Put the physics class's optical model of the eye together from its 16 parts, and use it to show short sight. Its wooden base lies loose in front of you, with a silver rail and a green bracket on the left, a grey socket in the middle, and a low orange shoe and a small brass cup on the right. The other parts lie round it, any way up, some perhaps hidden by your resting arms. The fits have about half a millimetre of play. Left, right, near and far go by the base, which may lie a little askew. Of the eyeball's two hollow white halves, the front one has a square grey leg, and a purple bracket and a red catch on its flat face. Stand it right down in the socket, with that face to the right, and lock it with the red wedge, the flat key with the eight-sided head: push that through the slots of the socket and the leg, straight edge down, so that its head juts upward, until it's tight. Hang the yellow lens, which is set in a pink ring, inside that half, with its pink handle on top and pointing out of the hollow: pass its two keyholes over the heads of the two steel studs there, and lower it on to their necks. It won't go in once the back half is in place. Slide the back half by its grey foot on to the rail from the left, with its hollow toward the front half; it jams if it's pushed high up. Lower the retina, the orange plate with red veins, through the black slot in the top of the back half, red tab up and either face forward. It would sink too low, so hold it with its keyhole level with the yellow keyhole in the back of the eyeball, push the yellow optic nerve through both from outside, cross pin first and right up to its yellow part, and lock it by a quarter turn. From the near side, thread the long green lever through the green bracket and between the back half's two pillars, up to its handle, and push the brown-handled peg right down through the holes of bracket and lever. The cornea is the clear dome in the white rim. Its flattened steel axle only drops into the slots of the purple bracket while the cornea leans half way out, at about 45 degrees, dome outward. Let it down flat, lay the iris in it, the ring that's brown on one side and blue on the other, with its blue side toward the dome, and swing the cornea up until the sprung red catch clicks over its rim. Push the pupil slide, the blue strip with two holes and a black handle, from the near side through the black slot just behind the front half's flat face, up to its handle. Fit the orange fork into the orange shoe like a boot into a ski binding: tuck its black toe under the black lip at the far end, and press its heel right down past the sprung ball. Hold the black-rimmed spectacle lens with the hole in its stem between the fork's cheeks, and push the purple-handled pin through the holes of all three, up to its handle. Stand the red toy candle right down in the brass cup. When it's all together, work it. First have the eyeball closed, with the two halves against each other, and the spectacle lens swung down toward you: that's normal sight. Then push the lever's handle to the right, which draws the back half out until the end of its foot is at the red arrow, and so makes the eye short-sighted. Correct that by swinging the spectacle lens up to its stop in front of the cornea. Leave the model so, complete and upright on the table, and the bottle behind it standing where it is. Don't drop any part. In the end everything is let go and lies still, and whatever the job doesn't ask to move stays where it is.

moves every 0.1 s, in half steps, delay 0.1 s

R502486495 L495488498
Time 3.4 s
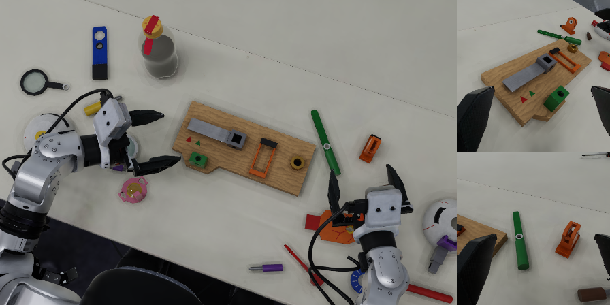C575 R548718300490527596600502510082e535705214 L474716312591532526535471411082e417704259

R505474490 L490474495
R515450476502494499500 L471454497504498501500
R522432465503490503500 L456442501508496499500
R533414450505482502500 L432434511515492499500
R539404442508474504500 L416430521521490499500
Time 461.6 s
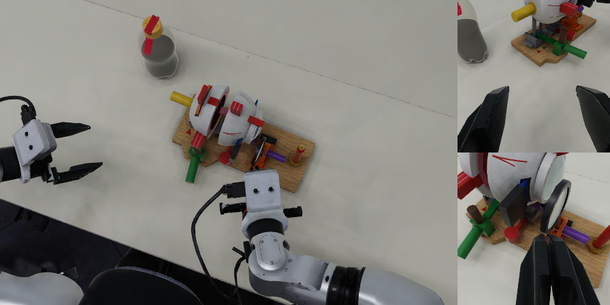C575 R507712300488549587599501513000e552675245 L446710307585543531535498407056e403658262

R511488519
R513492519
R512494515
R512494515
R512492517
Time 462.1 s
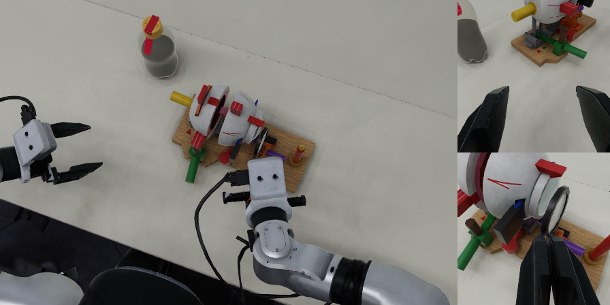C575 R508711303488549586599502513000e552672246 L446710307585543531535498407056e403658262

R512492515
R510496511
R506498506
R506498506
R506496506
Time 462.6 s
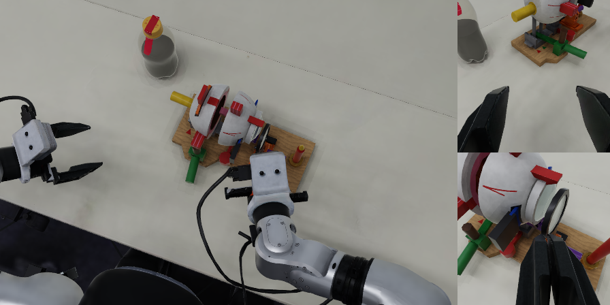C575 R509710304488549586599502513000e552671246 L446710307585543531535498407056e403658262

R506496506
R506498504
R503498503
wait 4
R501500502
R502498506
R503498508
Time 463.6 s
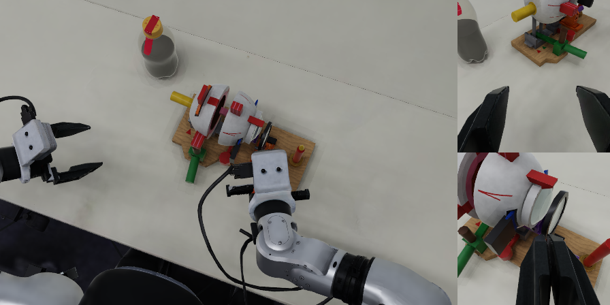C575 R509710305489549586599501512000e552671246 L446710307585543531535498407056e403658262

R503498508
R503498508
R503498508
R502500506
hold
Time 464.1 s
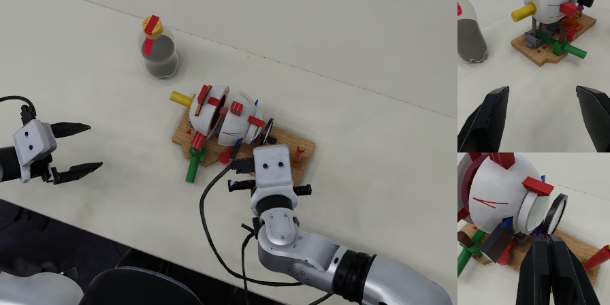C575 R510709306489549586599501512000e552670246 L446710307585543531535498407056e403658262

hold
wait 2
R501500502
R501500504
R501500502
hold
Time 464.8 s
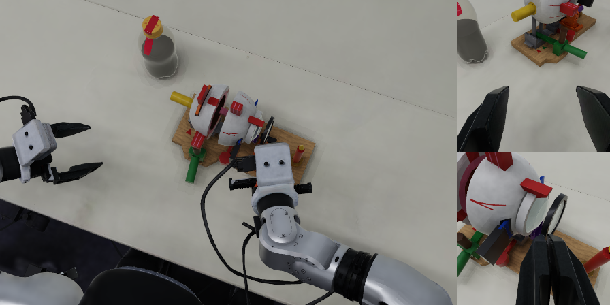C575 R510709307489549586599501512000e552670245 L446710307585543531535498407056e403658262

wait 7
R500496487
R500492477
R521488463501496502514
R542486458501492502505
R563486461504488501531
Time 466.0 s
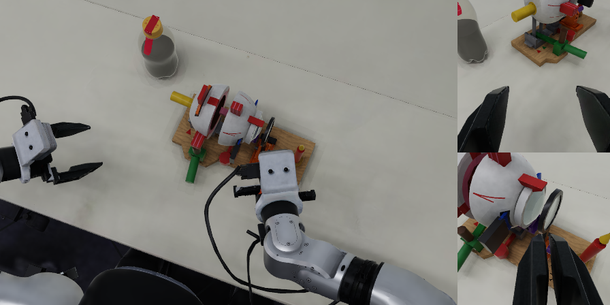C575 R516707302489549587599501512007e554667240 L446710307585543531535498407056e403658262

R560488464505482502527
R556494472503482501520
R559494475503482501527
R565496475503484501524
R569496474503488501514
